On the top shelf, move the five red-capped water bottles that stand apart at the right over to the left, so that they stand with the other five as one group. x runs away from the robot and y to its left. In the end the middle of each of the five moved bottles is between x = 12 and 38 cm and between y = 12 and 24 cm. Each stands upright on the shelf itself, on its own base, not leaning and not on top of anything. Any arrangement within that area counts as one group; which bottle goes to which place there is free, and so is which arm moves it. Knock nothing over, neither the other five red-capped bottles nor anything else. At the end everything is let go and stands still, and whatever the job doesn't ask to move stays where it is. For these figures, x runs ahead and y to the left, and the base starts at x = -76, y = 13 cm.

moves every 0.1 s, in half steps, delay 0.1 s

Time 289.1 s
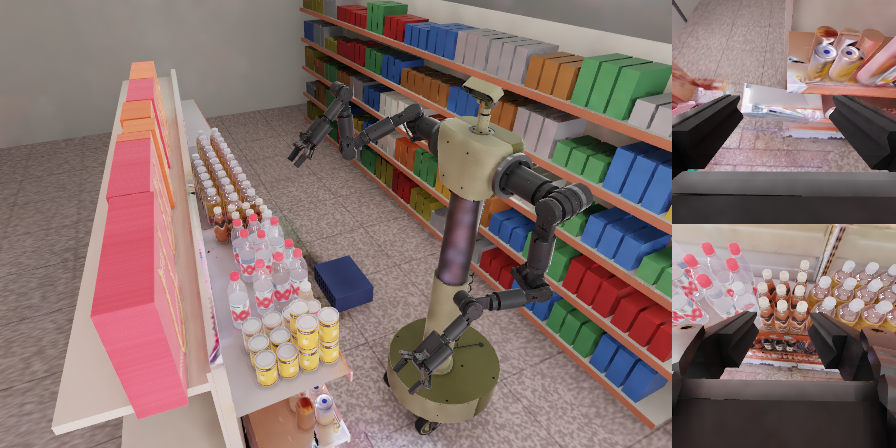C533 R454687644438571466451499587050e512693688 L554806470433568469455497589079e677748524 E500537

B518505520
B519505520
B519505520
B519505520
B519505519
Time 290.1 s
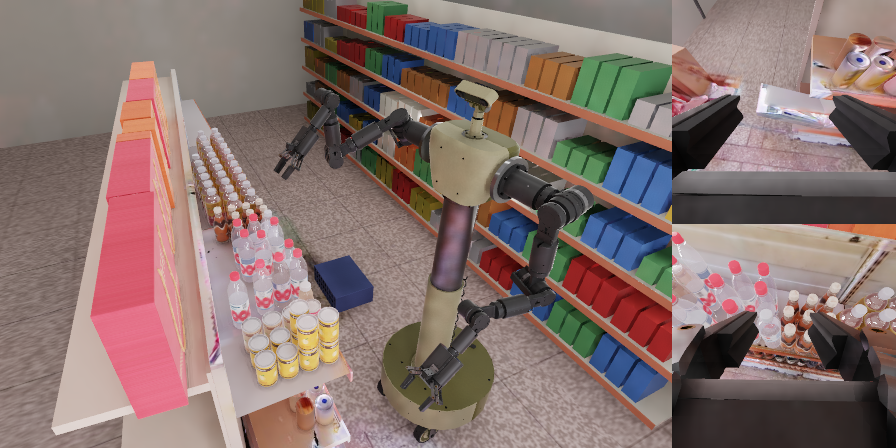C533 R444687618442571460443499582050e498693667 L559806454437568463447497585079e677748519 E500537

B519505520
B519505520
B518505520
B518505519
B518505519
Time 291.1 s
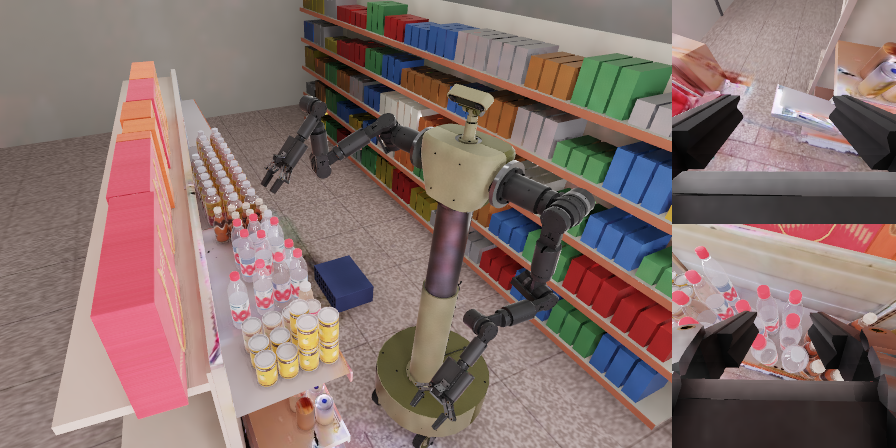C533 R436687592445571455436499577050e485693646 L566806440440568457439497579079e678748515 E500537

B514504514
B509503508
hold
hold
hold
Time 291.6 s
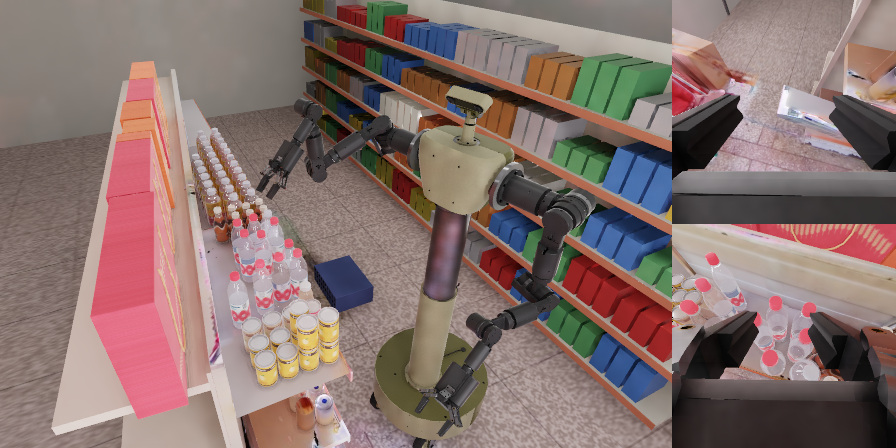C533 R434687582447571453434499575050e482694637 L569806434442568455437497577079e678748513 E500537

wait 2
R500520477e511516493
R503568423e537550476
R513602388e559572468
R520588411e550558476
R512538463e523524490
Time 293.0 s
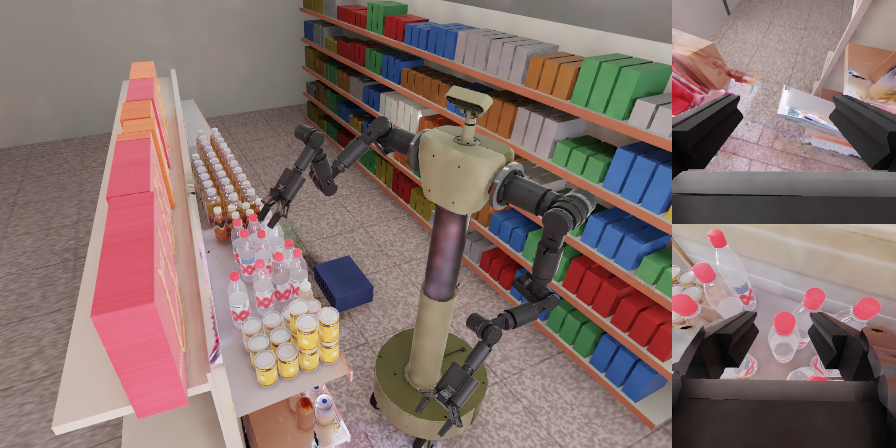C533 R436705562447571453433500575050e491706632 L569806434442568455436497577079e678748513 E500537

R489522494
R491524492
R491524492
R493514497e494504513
R495512496502500501491e493502515
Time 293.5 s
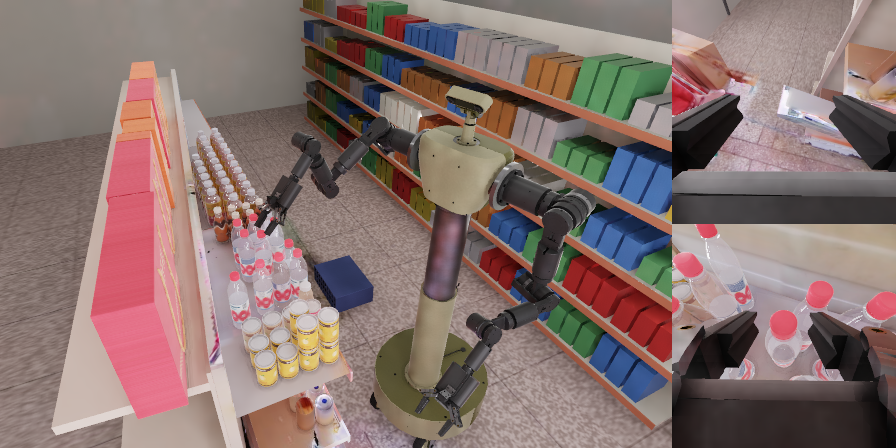C533 R433711560447571453434500575050e493710634 L569806434442568455436497577079e678748513 E500537

R494518495502500501491
R494518495500500500493
R494516495
R496510499
R500504500500500500472
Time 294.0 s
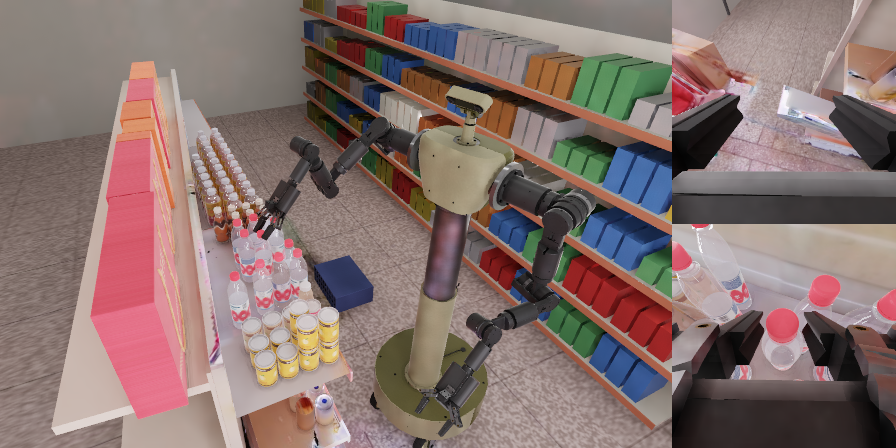C533 R432715559447571453434499575040e493711636 L569806434442568455436497577079e678748513 E500537

R500500500500500500472
R500500500500500500481
R500500500500500500484
R500500500500500500484
R500500500500500500484
R500482500
R500468500
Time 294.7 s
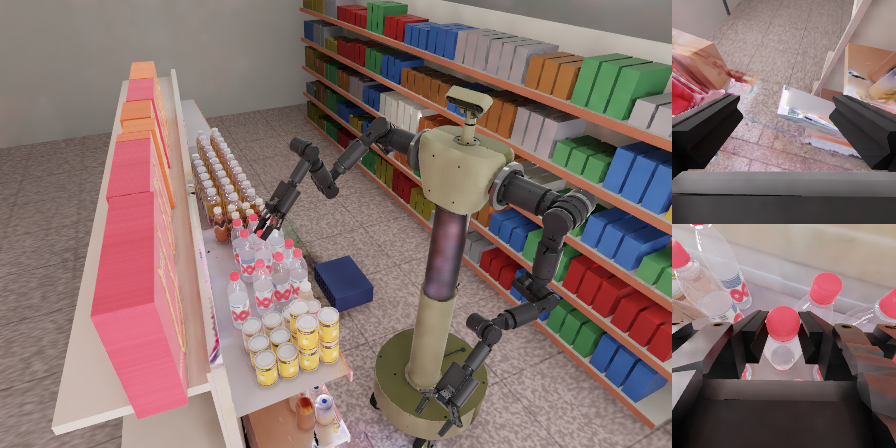C533 R432716558447571453433499575029e493711636 L569806434442568455436497577079e678748513 E500537

R500462500
R498460499
R498476499
R498492499e492492507
Re494496508
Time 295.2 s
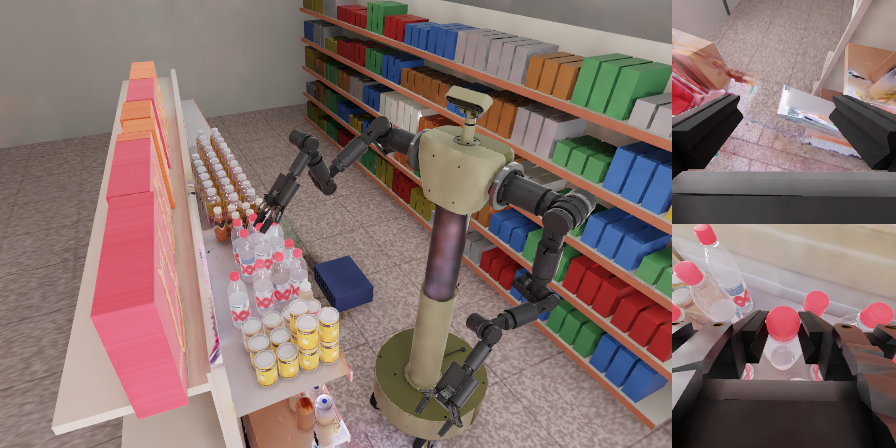C533 R432709559447571454434499575029e490706634 L569806434442568455436497577079e678748513 E500537

hold
hold
hold
R502498488
R502498476
R501500480
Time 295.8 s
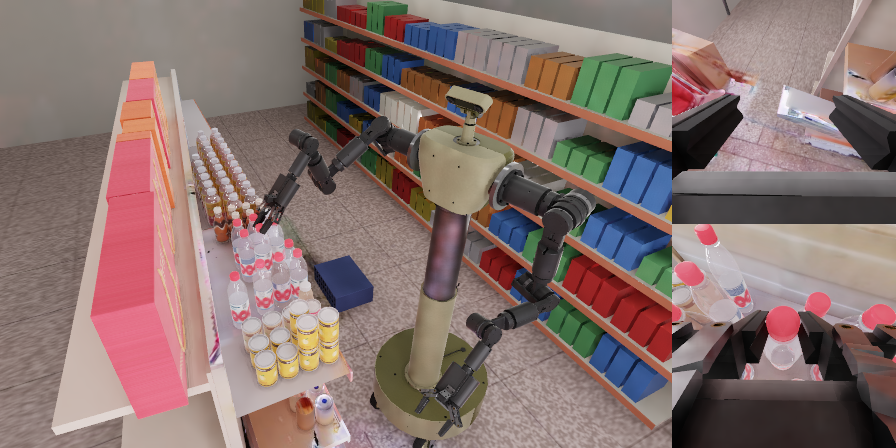C533 R432709557447571454434499575029e490705634 L569806434442568455436497577079e678748513 E500537

R502500481
R502498476
R502498481
R502498481
R502500476
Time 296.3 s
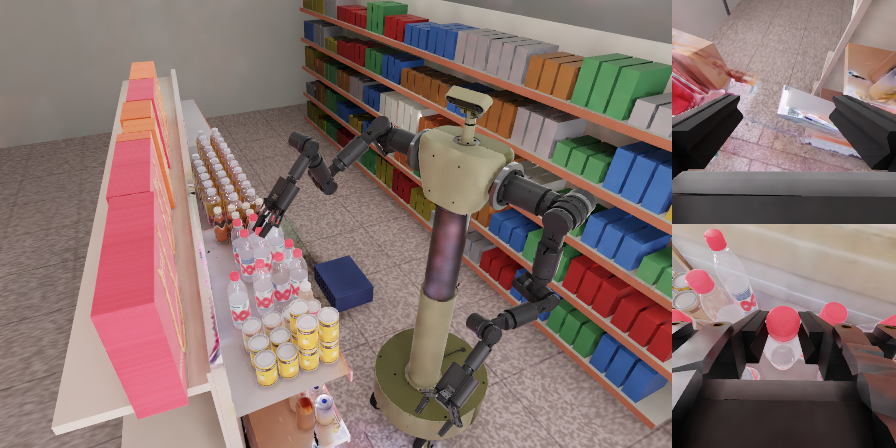C533 R432708552447571454434499575029e491704630 L569806434442568455436497577079e678748513 E500537

R502498481
R502500481
R500500474
R502498481
R502498481
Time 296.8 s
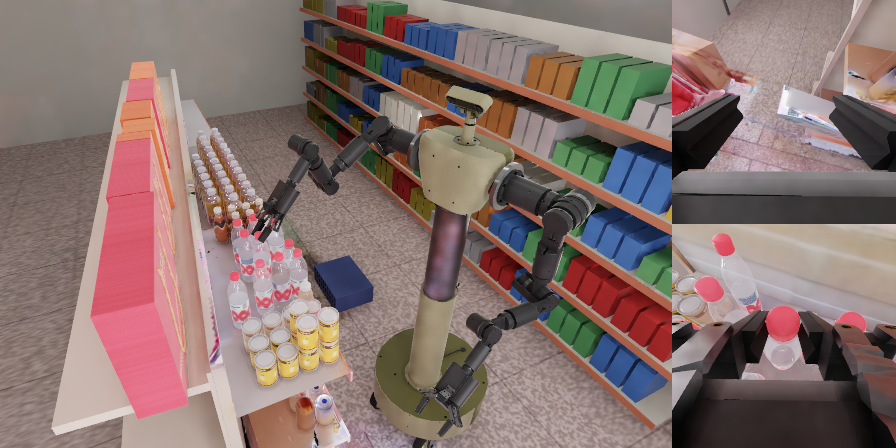C533 R432709546447571454434499575029e493702627 L569806434442568455436497577079e678748513 E500537

R502500476
R502498481
R502500481
R502502476
R502500481
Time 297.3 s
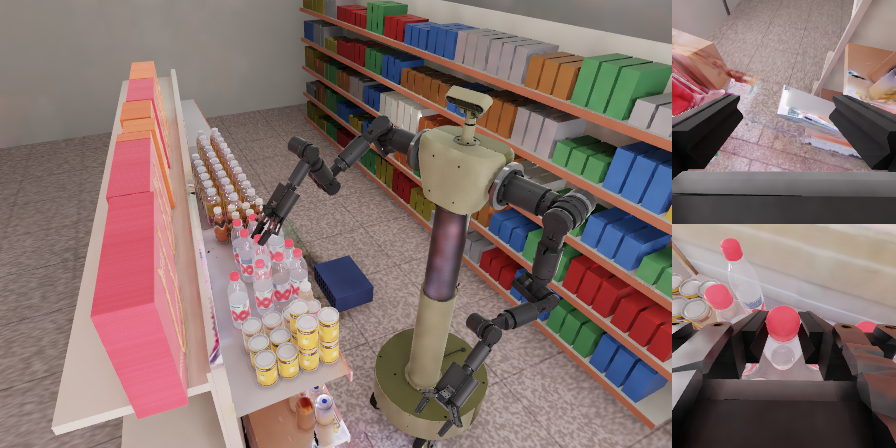C533 R433709541447571454434499575029e494700624 L569806434442568455436497577079e678748513 E500537

R501506483
R502512478
R501508486
R499514492
R501524493
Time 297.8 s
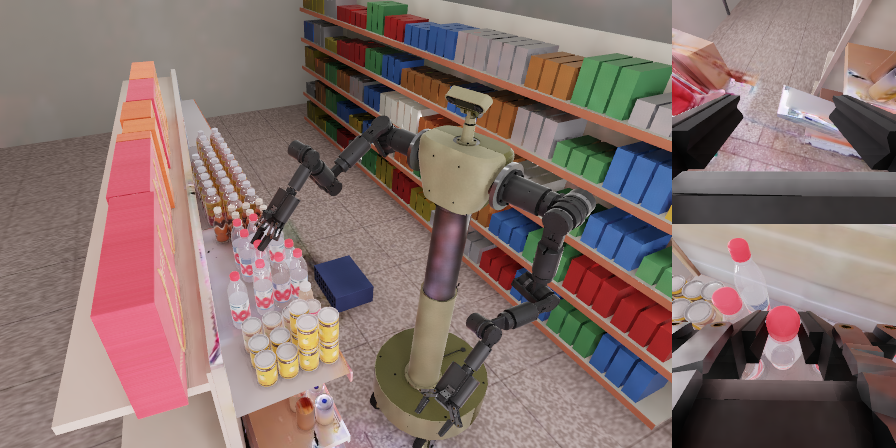C533 R433711536447571454434499575029e496700622 L569806434442568455436497577079e678748513 E500537

R501518496
R500512497
R501512498
R500512500
R500512500
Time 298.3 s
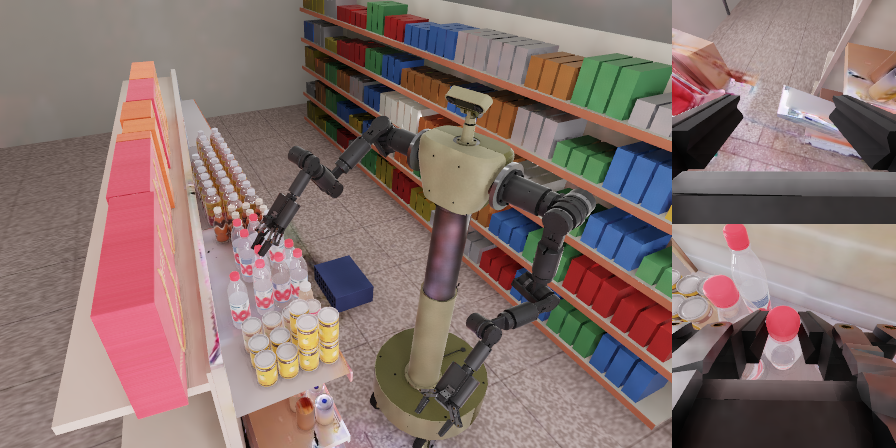C533 R433715535447571454434499575029e497702622 L569806434442568455436497577079e678748513 E500537

R500506500500500500514
R500502500500500500514
R500500500500500500512
hold
hold
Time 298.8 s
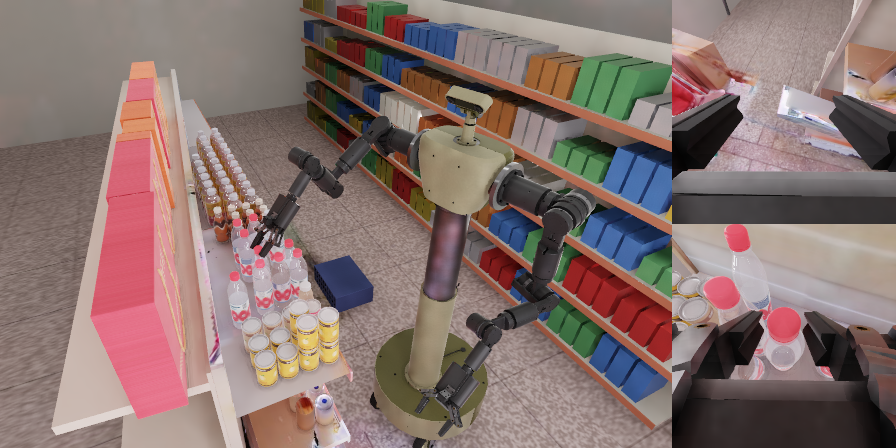C533 R433715535447571453433499575040e497703622 L569806434442568455436497577079e678748513 E500537

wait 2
R509472508500500500511
R516442513500500500511
R516430528500500500508
R514426543
R507458526
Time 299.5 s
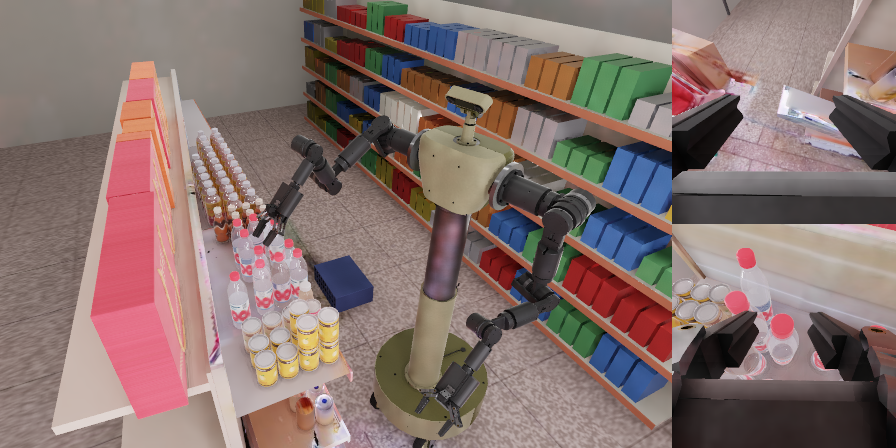C533 R436704540447571454434499575050e495698621 L569806434442568455436497577079e678748513 E500537

R499490507
hold
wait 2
R502502517500500497500e492502509
R505502561499502492500e473508537
R515506612500502487500e453512570
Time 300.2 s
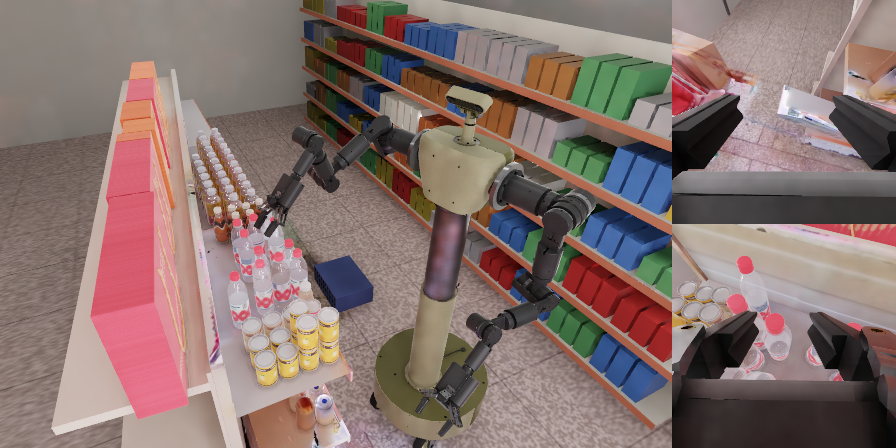C533 R437700545448571453434501575050e492696625 L569806434442568455436497577079e678748513 E500537

R525510647504500488500e443514596
R532516657511500493500e448508602
R532518642515498497500e461504589
R523514593511498499500e476500558
R508506538e491500524
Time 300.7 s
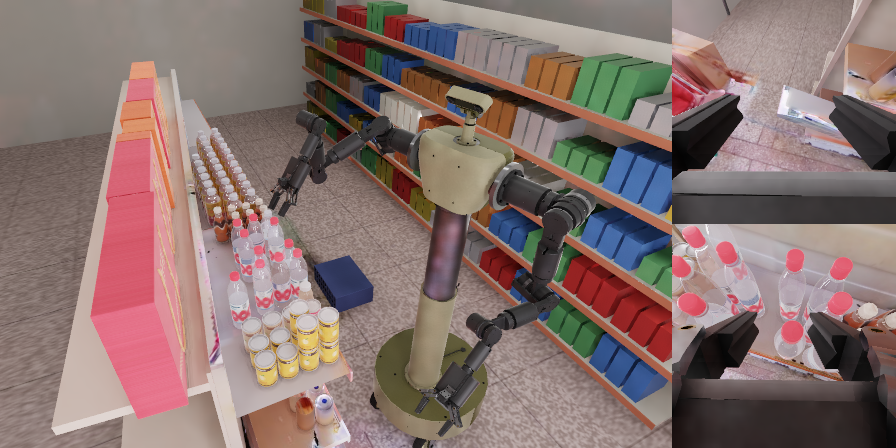C533 R444704581453578459434500575050e481699645 L569806434442568455437497577079e678748513 E500537

R501502508
hold
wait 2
R497510495
R492520491
R493524489
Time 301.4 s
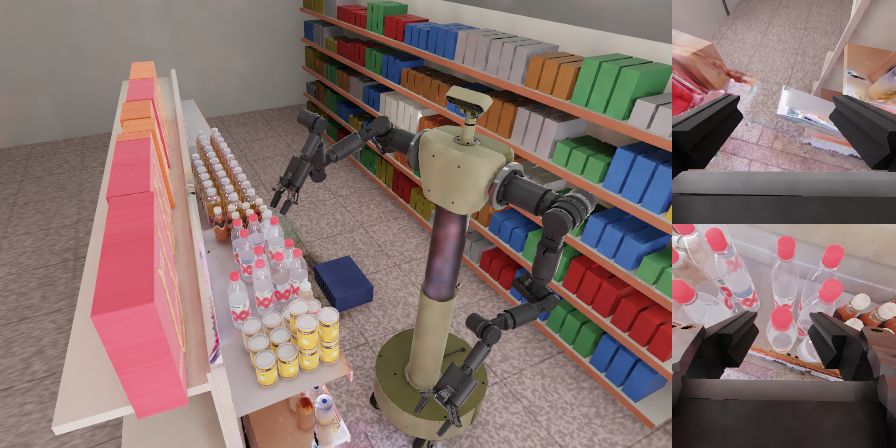C533 R445706584453579460434499575050e480700649 L568806434442568455437497577079e678748513 E500537

R492524491
R492524491e498506519
R492522491e497504520
R491522492500500500492
R492520494500500500492
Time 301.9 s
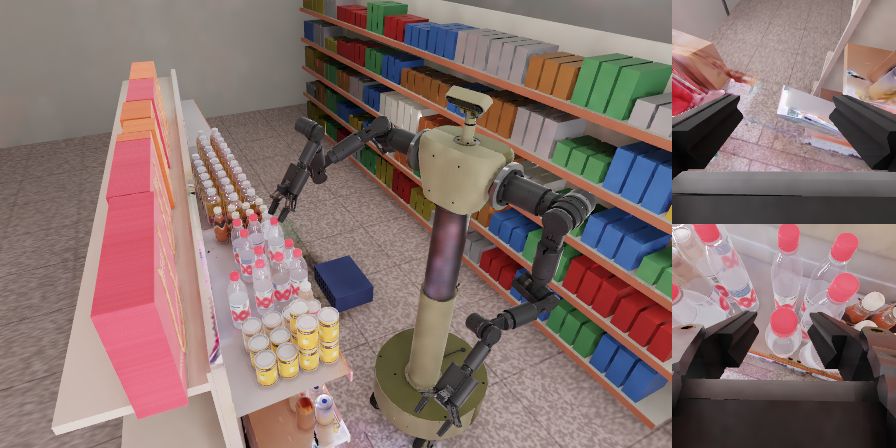C533 R443711581453579460434499575050e481703652 L569806434442568455437497577079e678748513 E500537

R494518495500500500493
R494516495
R497510497e494496513
R500502500502500501471e493492512
R499500502502500501471
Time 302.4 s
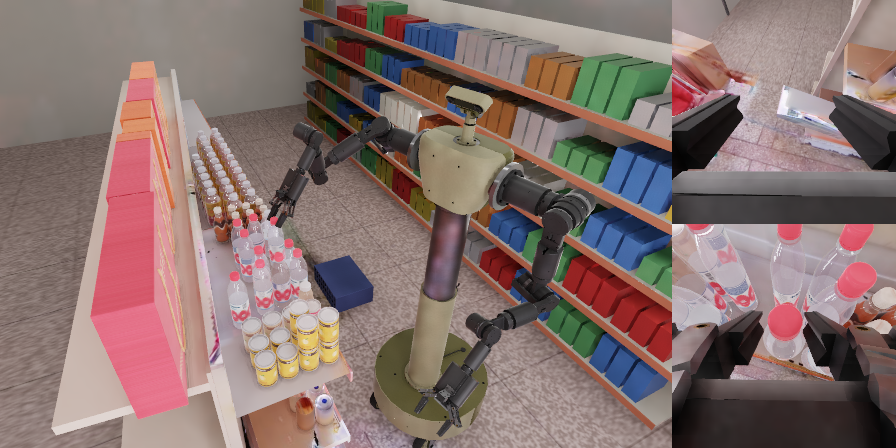C533 R441716579453579460434500575036e481705654 L569806434442568455437497577079e678748513 E500537

R500500500500500500481
R500500500500500500484
R500500500500500500484
R500500500500500500484
R500484500
R500468500
R500460500
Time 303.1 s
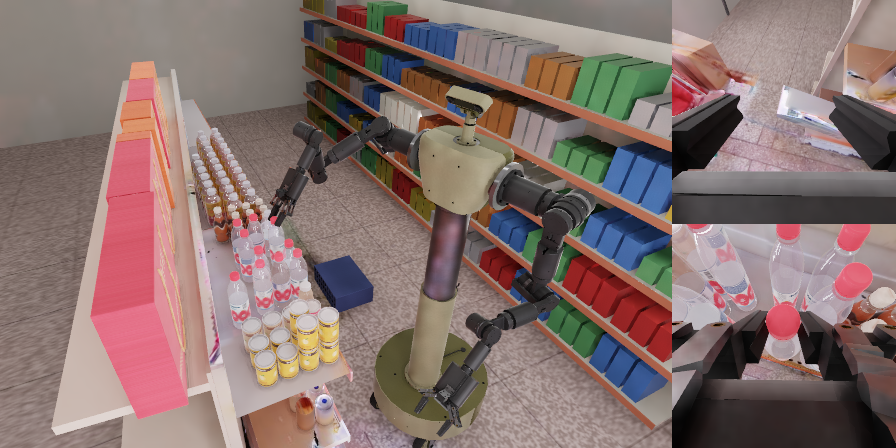C533 R441715580454579461434499575029e481703654 L569806434442568455437497577079e678748513 E500537

R498458499
R498476499
R500492497e493490505
R501500498e495494506
hold
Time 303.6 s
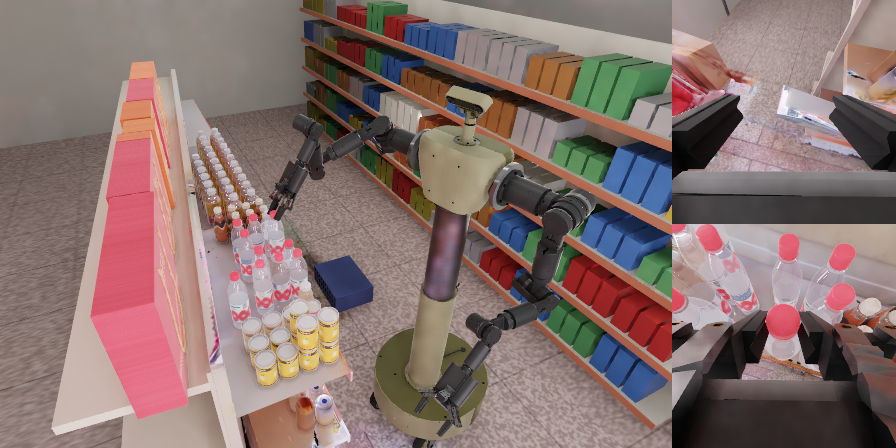C533 R441709580454579460434499575029e479698652 L569806434442568455437497577079e678748513 E500537

hold
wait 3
R499500489
R499498476
R499498482
R499498482
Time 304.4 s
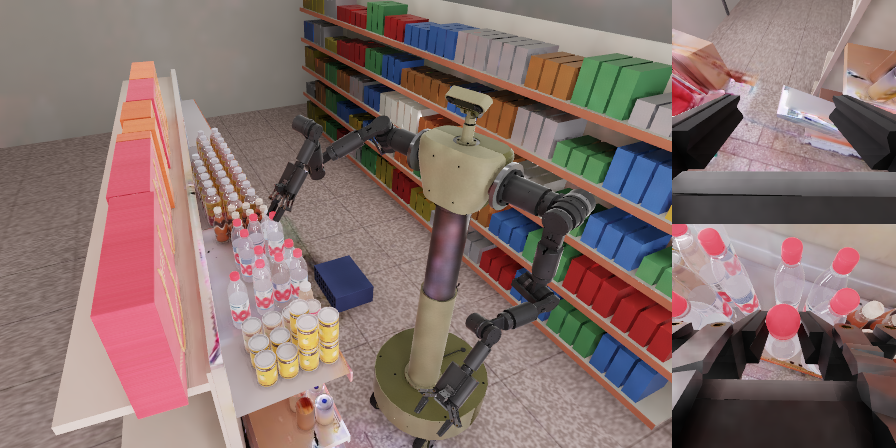C533 R441709577454579460434499575029e479698651 L569806434442568455437497577079e678748513 E500537

R502500476
R502500481
R499500482e497488497
R499500476e497486495
R501498483
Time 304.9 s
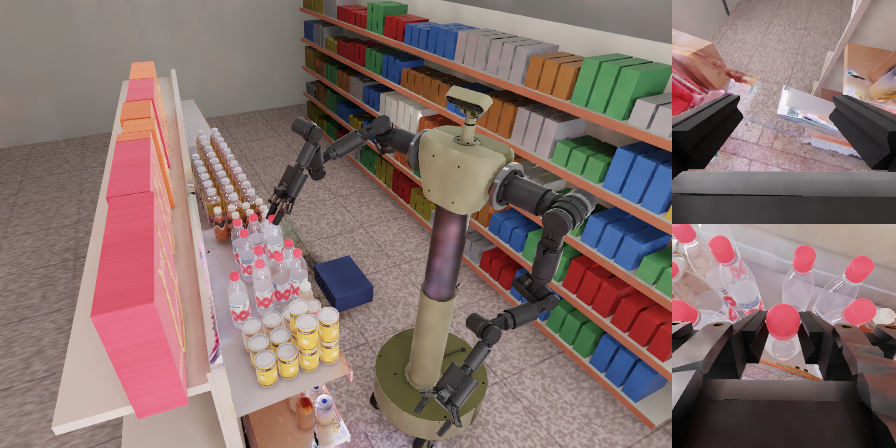C533 R441709572453579460434499575029e479696647 L569806434442568455437497577079e678748513 E500537

R499498482
R500500474
R501500483
R501500483
R500500474
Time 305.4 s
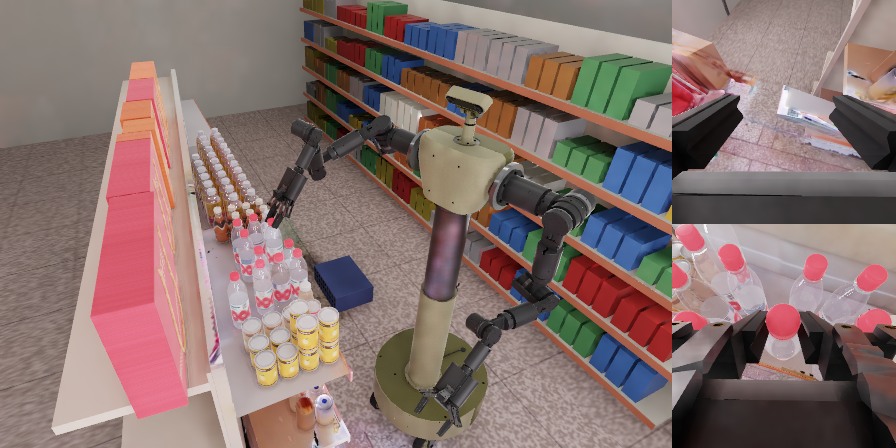C533 R441709567453579460434499575029e480695644 L569806434442568455437497577079e678748513 E500537

R501498480
R499498482
R499500476
R502498481
R502500481
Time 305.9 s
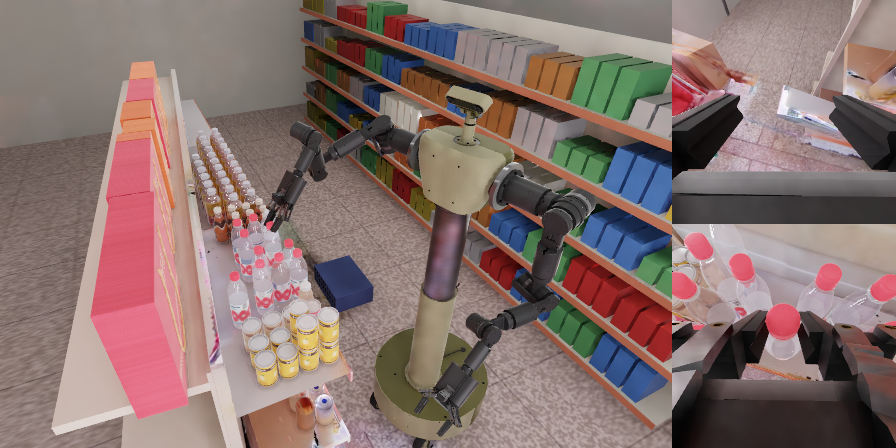C533 R441709561453579460434499576029e481694640 L569806434442568455437497577079e678748513 E500537

R499504476
R499502482
R501506483
R501512480
R501510486
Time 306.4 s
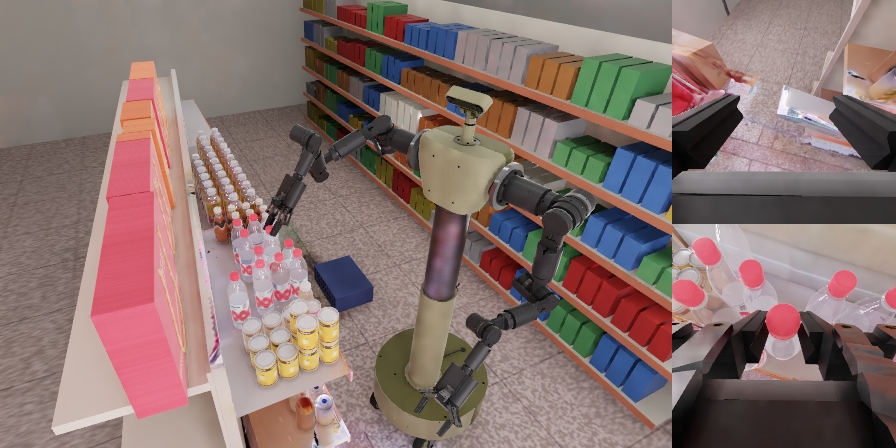C533 R441710556453579460434499575029e483693637 L569806434442568455437497577079e678748513 E500537

R501514493
R501522493
R499518494
R498512499
R500512500
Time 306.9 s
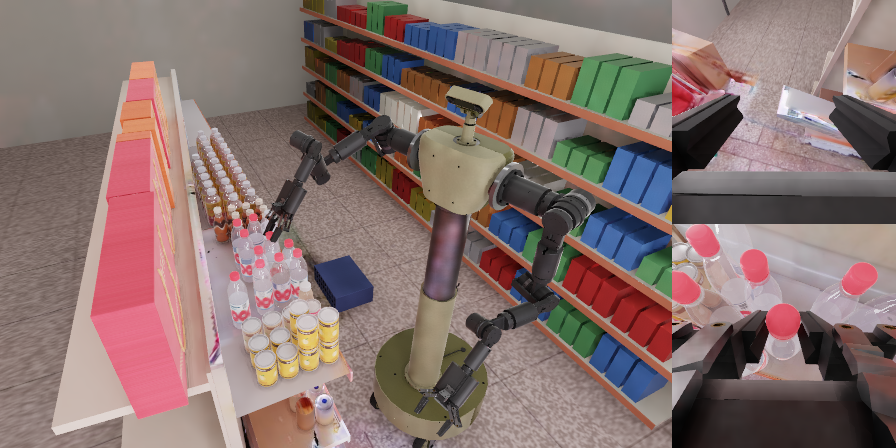C533 R441714553453579460434499575029e484696637 L569806434442568455437497577079e678748513 E500537

R502514501
R500512500
R500506500500500500514
R499502502501500498514
R499500502501500498512
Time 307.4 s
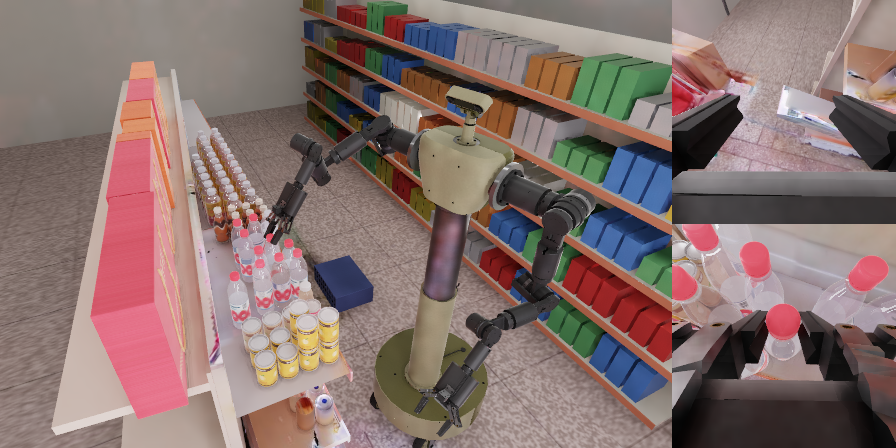C533 R441716553453579460434499575034e484697637 L569806434442568455437497577079e678748513 E500537

hold
hold
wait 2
R508472506500500500511
R516442513500500500511
R495430516500500500508
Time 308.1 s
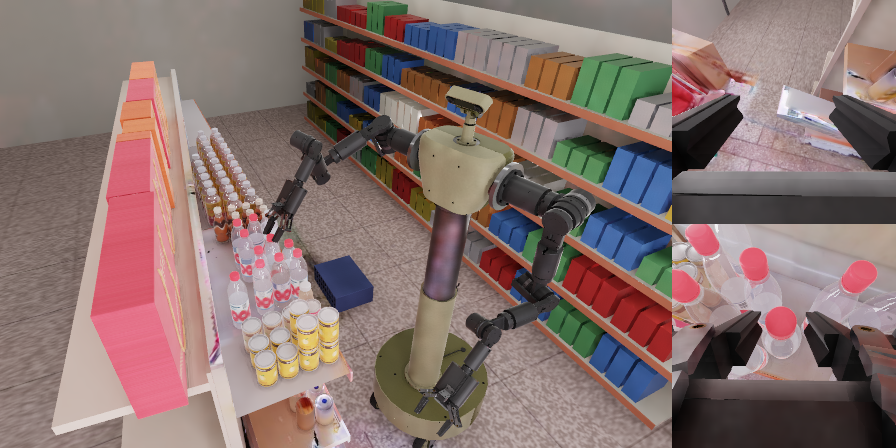C533 R441714554453579460434499575043e484696637 L569806434442568455437497577079e678748513 E500537

R475426518
R482456509
R495488503
hold
hold
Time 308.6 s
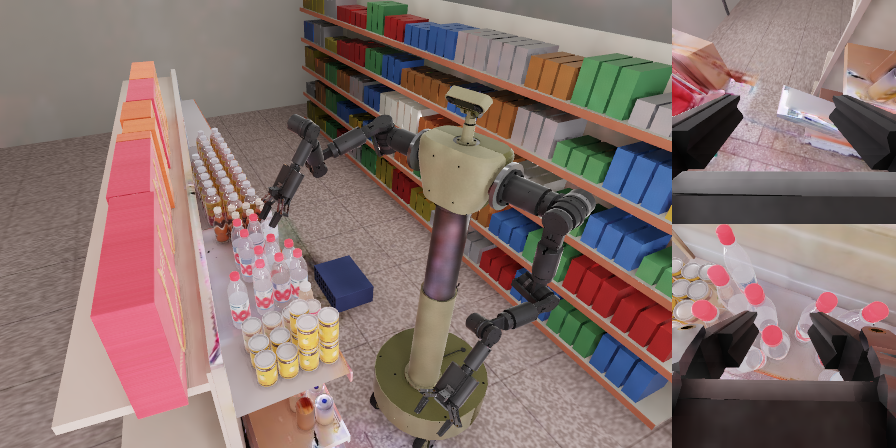C533 R439700557453579460434500576050e481687636 L569806434442568455437497577079e678748513 E500537

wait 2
R477506507495500503500e495514519
R424518524488500511500e485542560
R388522543485500519500e483556589
R411516544487502516500e488544575
R460508524495502506500e496518533
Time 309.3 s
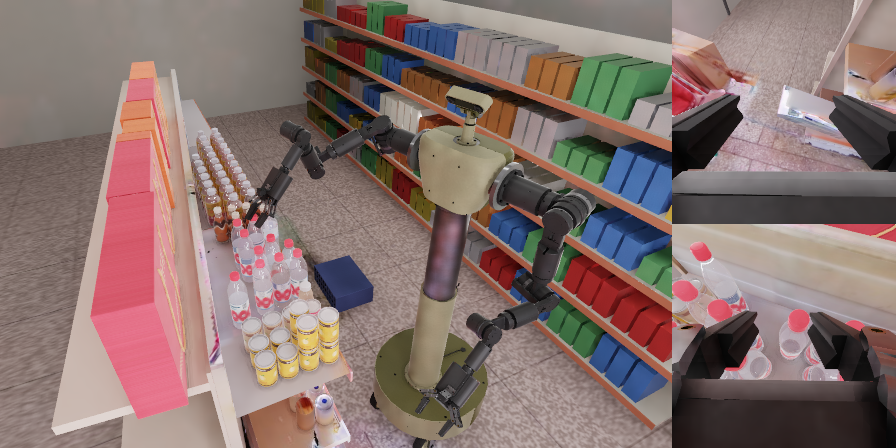C533 R426703560448572454434500575050e479694646 L569806434442568455436497577079e678748513 E500537

R492500504
hold
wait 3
R496508492
R493516484
R496512489
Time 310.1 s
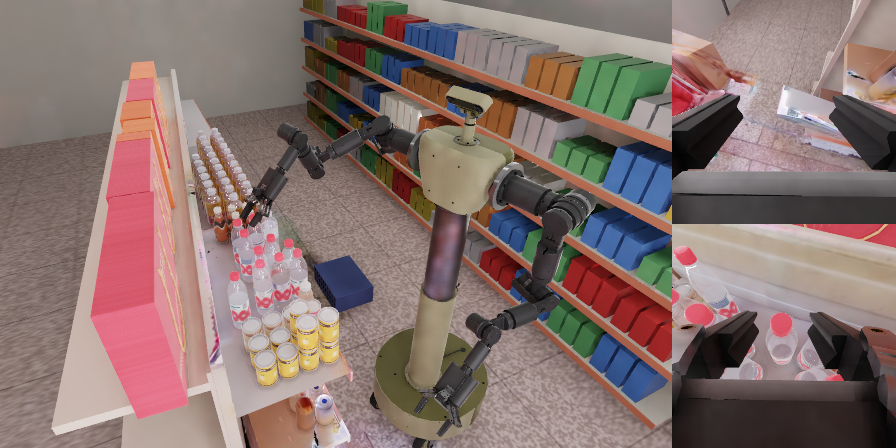C533 R420705563445569453434500575050e479697650 L568806434442568455437497577079e678748513 E500537

R495514493
R491522492
R494518495
R495518493
R493522492
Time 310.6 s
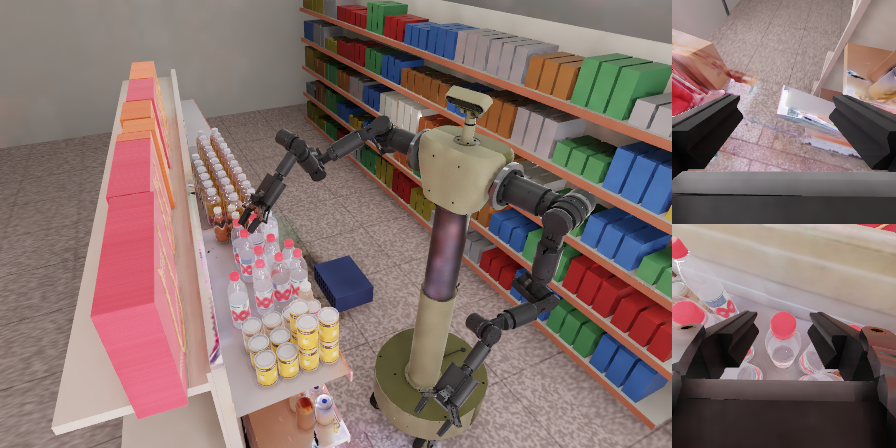C533 R418709561445569453434500575050e480699650 L569806434442568455437497577079e678748513 E500537

R495518496
R495516496500500500492
R494516495500500500492
R494516495500500500493
R495512496
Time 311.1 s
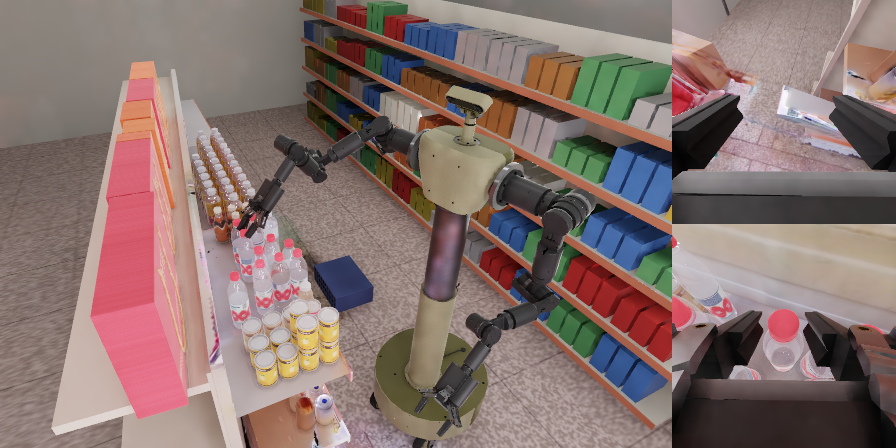C533 R416714560445569453434500575041e481701650 L569806434442568455437497577079e678748513 E500537

R498504499500500500471
R500500500500500500471
R500500500500500500481
R500500500500500500484
R500500500500500500484
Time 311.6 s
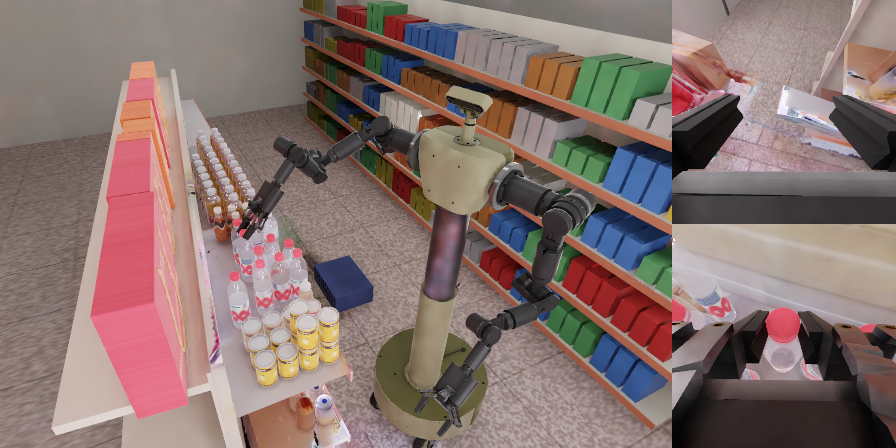C533 R416715559445569453434500575028e481702650 L569806434442568455437497577079e678748513 E500537

R500500500500500500484
R500484500
R500468500
R500462500
R498458499
R498476499
R500492497
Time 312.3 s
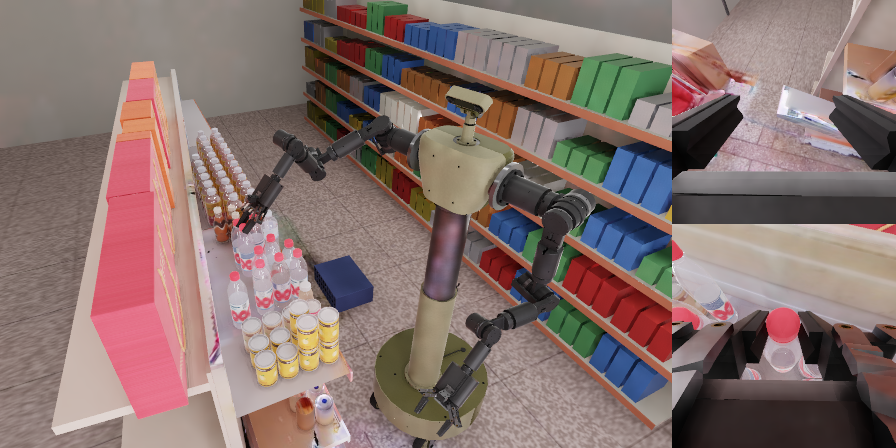C533 R416709560445570454435499576028e480697648 L569806434442568455437497577079e678748513 E500537

hold
hold
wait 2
R497498488
R496498476
R498496480
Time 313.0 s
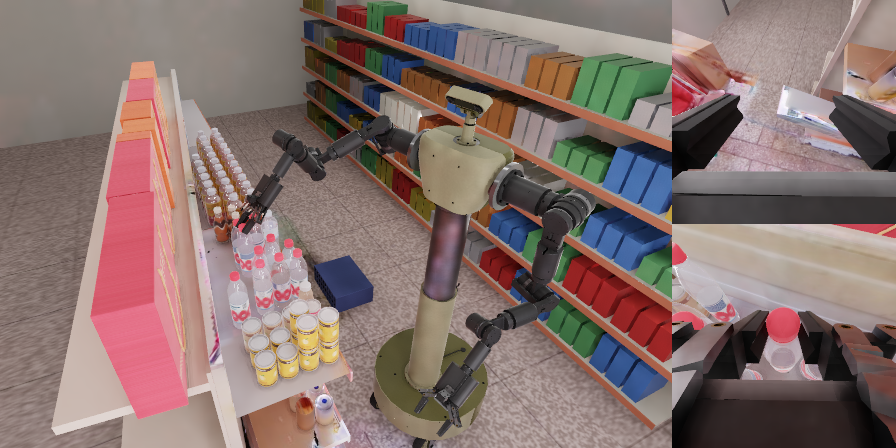C533 R416709559446570453434499575028e480697647 L569806434442568455437497577079e678748513 E500537

R498498480
R494500475
R496498479
R498498480
R497498475
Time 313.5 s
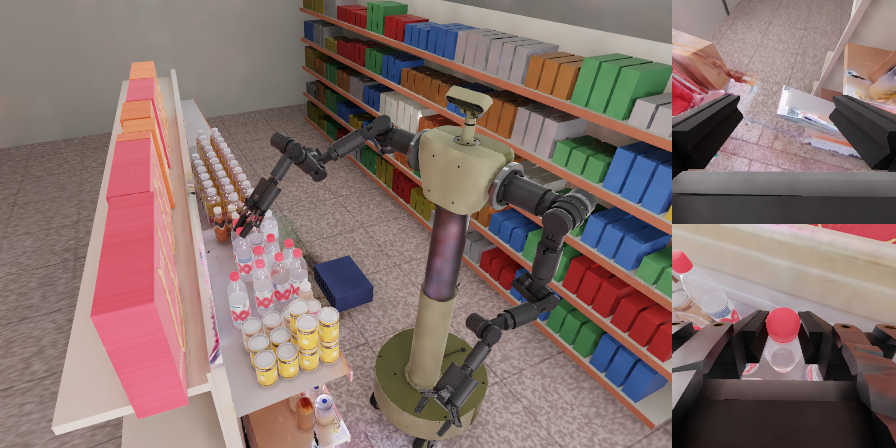C533 R415709552446570453434499575028e481695642 L569806434442568455437497577079e678748513 E500537

R499498479
R496498479
R494498475
R498498480
R498498480
